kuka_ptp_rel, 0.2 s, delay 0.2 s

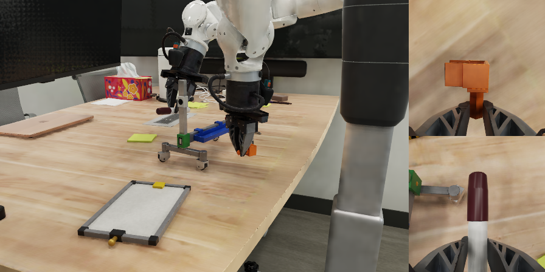R joints -11 -71 -3 -81 52 48 27, 457 102 122, 12 45 -88, 99 -15 5, 16. L joints -30 -42 68 -131 -19 29 -34, 244 196 59, 0 -1 -100, -83 56 0, 10. Camera 28 880 294, 39 -88 -27, -91 -40 0

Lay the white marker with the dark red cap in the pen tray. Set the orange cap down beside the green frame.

R: PTP_REL {A1 5.59, A2 0.74, A3 -7.99, A4 -7.85, A5 20.47, A6 0.43, A7 -17.31}
R: GRIP(0.0)
L: PTP_REL {A1 0.41, A2 3.24, A3 0.86, A4 1.42, A5 -2.26, A6 2.18, A7 1.50}
L: GRIP(0.0)
